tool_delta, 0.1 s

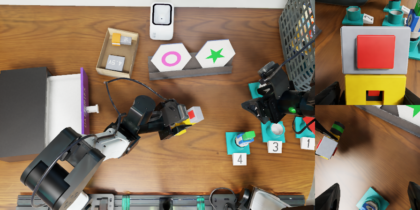R 272 665 250, -51 77 37, 74 18 65, 66. L 101 798 233, 89 39 23, 25 -1 -97, 52. Camera 900, 2 94 33, 100 -2 0

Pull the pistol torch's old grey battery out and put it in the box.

R503470508495490521501 L518512476489518513460
